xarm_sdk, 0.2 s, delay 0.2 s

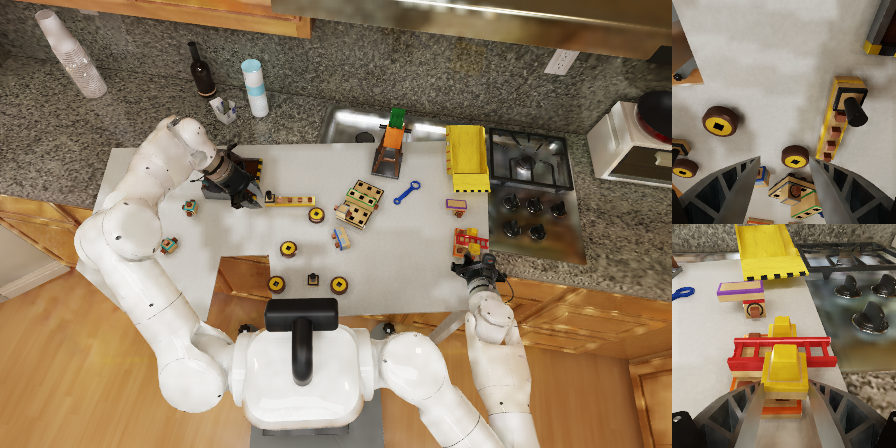R 333 -479 64, 84 -21 -50, -25 -97 0, 31. L 481 141 146, -2 -50 -87, 100 1 -3, 36. Camera -117 -39 1085, 48 -3 -88, -3 -100 2
right.set_servo_cartesian([332.7, -478.8, 64.1, -179.8, -60.1, -14.4])
right.set_gripper_position(300)
left.set_servo_cartesian([480.8, 141.3, 145.6, -177.9, 29.9, 91.6])
left.set_gripper_position(356)

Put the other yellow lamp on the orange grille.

right.set_servo_cartesian([334.3, -477.6, 48.0, -179.6, -59.9, -14.5])
right.set_gripper_position(0)
left.set_servo_cartesian([480.8, 141.3, 145.6, -177.9, 30.0, 91.5])
left.set_gripper_position(365)
